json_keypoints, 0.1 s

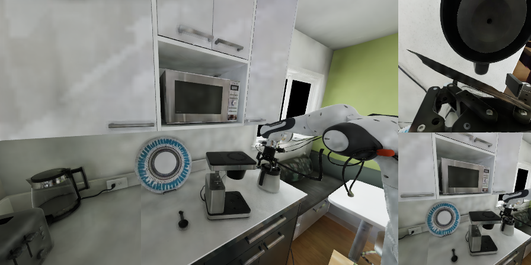R 544 -238 188, 3 23 -97, -100 4 -2, 84. Camera 130 605 618, 83 -52 -21, -53 -85 2
{"arm": {"points": [540.5, -265.4, 304.5, 596.0, -239.9, 188.8, 491.9, -235.8, 186.6]}}

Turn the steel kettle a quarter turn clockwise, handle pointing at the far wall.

{"arm": {"points": [539.1, -260.6, 279.8, 588.0, -234.2, 163.4, 493.5, -232.1, 162.5]}}
